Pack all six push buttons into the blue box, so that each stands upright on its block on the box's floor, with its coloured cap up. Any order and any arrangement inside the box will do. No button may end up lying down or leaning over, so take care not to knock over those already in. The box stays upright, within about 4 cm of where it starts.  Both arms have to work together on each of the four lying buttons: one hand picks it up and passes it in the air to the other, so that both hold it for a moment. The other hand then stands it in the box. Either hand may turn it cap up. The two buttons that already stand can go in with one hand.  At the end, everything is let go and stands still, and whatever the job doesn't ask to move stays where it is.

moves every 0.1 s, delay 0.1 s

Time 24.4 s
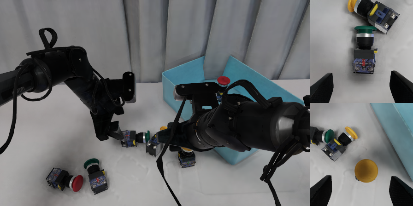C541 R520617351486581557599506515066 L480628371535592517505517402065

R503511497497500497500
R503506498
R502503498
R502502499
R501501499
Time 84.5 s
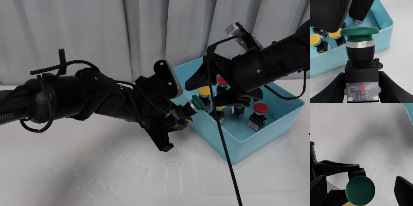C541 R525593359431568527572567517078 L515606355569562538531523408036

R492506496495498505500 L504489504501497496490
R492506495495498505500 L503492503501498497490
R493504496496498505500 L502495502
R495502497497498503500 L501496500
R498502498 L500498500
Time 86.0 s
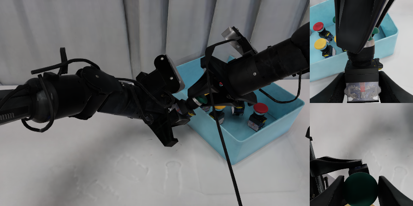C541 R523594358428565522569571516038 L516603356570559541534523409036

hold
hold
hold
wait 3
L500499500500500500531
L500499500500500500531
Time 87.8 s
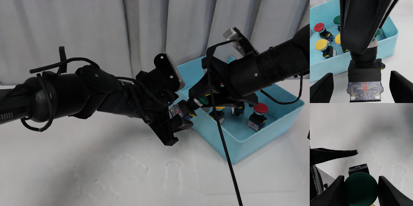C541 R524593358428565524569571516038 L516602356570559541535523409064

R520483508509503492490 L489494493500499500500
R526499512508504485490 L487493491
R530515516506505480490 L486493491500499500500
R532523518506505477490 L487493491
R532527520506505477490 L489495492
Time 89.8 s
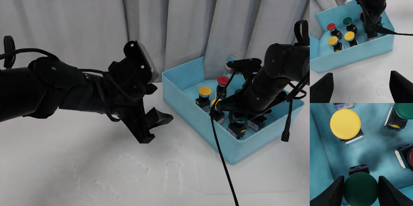C541 R554624373489594532597504523038 L505591350569556546539525411064

R503508509503497495490 L498507498
R503507509503497495490 L498508498
R503507508503498495490 L498508498
R503507508503497495490 L499506498
R503506508503497495490 L500504499
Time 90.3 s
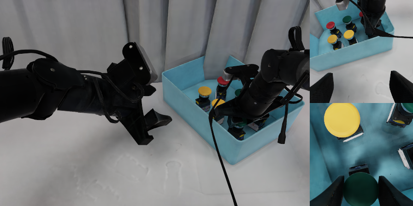C541 R554628373489595529597504523038 L504592349568557546539525411064

R503506509503497495490 L500502500
R503504509503497496490
R503503507503497496490
R504503506503497495490
R504503505503497495490
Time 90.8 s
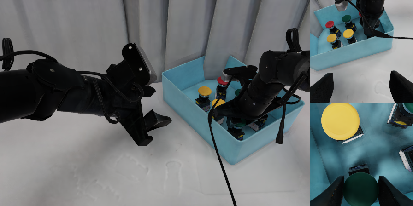C541 R553630374489595529597504523038 L504592349569557546539524411064

R504503505503498495490
R504503505503498496490
R503503504502498496490
R503502503501498497490
R502502501
R502502500
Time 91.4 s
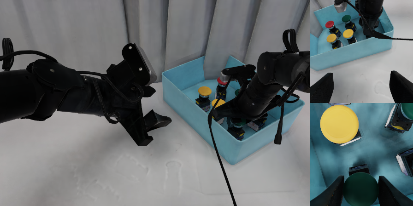C541 R554630376492595531597500525038 L504592349569557546539524411064

R501502500
R501502500
R501502500500500500521
R501502500500500500522
R501502500500500500518
R500497500
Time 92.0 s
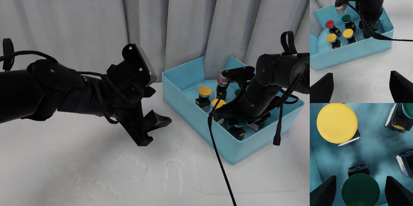C541 R554632376492595530597500526058 L504593349568557545539524411064

R500495500
R500495500
R500495500
R500495501
R500495501
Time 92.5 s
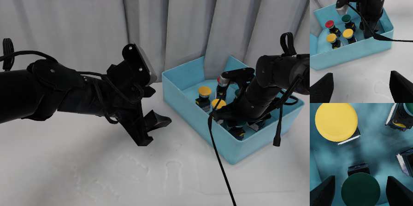C541 R554632375492595530597500526058 L504593349568557545539524411064

R499479500504501501500
R499463500508500501500
R496456499509499501500
R492457498509498502500
R489468496507498501500
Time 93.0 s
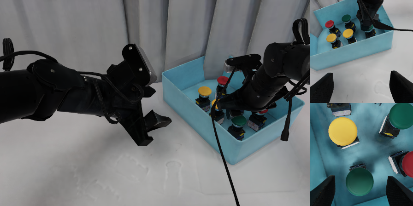C541 R554620376491592538597499526058 L504593349568557545539524411064

R487476494505497501500
R486483494503497501500
R486485494503497501500
R490491496
R492497498
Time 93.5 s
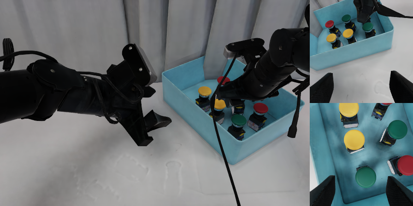C541 R551609373489589545596498528058 L504593349568557545539524411064

R494501499
R495502500
R495502500
R495502500
R496502500
R498502500
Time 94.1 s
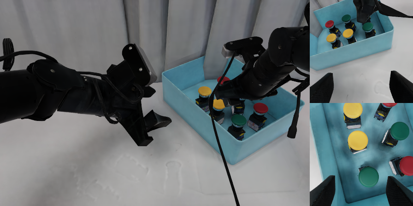C541 R550609373489589545596498529058 L504593349568557545539524411064

R499502501
hold
hold
hold
hold
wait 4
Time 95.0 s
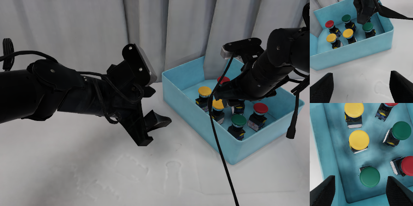C541 R550609373489589544596498529058 L504593349568557545539524411064

hold
hold
hold
hold
hold
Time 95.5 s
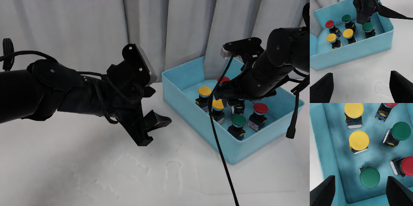C541 R550609373489589544596498529058 L504593349568557545539524411064

done
